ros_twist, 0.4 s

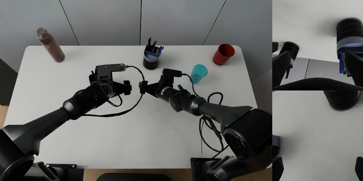R 356 -89 114, 59 35 -73, 4 -91 -41, 98. L 335 69 162, 51 -16 -85, 5 99 -15, 98. Camera 11 -8 863, 40 -1 -92, -3 -100 0

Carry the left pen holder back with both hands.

right_twist: {linear: {x: -0.102, y: 0.041, z: -0.051}, angular: {x: -0.21, y: -0.34, z: 0.27}}
right_gripper: {position: 0.099}
left_twist: {linear: {x: 0.016, y: 0.107, z: -0.040}, angular: {x: 0.20, y: 0.00, z: 0.45}}
left_gripper: {position: 0.099}
